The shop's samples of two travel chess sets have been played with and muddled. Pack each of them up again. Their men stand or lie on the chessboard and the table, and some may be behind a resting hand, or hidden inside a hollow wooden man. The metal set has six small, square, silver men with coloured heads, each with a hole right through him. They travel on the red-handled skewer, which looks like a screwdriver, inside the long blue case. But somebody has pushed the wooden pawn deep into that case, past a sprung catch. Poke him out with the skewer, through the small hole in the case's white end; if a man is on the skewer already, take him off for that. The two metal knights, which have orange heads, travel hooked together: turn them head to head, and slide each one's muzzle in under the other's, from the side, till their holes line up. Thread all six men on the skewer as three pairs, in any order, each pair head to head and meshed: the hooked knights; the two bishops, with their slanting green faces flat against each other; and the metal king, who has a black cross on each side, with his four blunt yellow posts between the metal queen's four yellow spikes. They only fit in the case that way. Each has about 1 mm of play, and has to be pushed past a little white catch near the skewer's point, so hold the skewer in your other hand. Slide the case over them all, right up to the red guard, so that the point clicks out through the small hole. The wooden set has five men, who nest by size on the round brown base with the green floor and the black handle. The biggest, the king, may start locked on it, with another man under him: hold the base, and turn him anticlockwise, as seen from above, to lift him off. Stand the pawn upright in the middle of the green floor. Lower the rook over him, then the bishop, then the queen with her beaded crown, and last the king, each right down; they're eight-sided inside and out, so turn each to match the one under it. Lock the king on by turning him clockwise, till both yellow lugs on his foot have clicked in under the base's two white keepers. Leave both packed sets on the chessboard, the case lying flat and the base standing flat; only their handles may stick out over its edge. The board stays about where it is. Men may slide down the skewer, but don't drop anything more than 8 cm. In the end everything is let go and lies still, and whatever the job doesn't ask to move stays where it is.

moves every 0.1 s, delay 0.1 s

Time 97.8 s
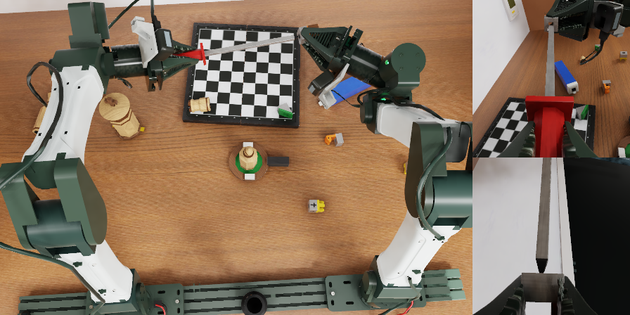C571 R525662365411488544504402482024 L477662354594523524520519404020

R493501499
R495501499
R495499499
R494499499
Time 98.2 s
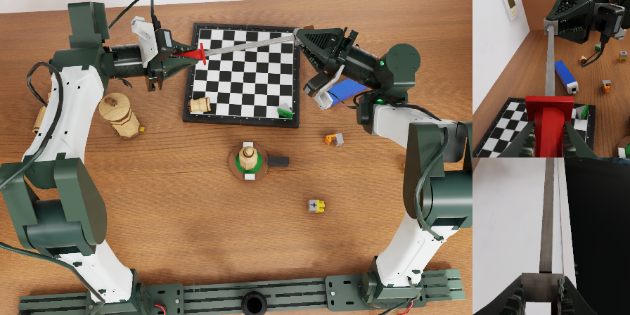C571 R523662365411489544504402482024 L477662354594523524520519404020

R494499499
R493499498
R493499498
R493499498
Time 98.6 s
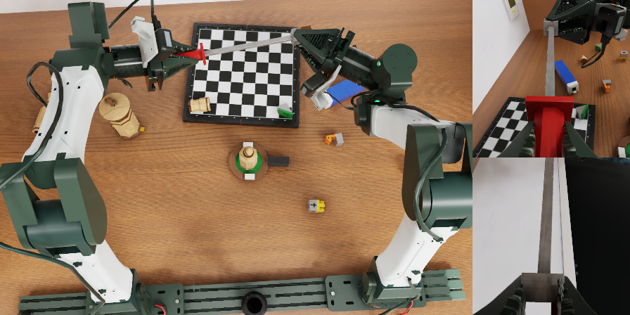C571 R521662365411489545504402483024 L477662354594523524520519404020

R493499498
R493498497
R493498497
R493498497
